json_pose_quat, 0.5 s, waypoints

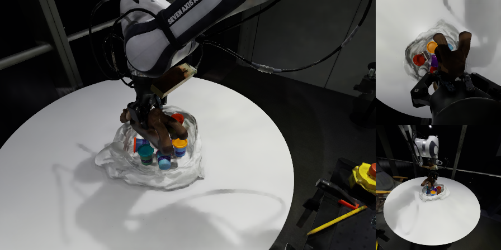R 686 96 151, -1 3 -100, -10 99 3, 54. Camera 254 444 608, 49 -58 -65, -77 -64 0
{"arm": {"position": [0.686, 0.096, 0.151], "rotation": [0.003, 0.049, -0.999, -0.013], "gripper": 0.054}}

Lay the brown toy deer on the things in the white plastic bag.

{"arm": {"position": [0.688, 0.091, 0.145], "rotation": [0.001, 0.066, -0.998, 0.000], "gripper": 0.014}}
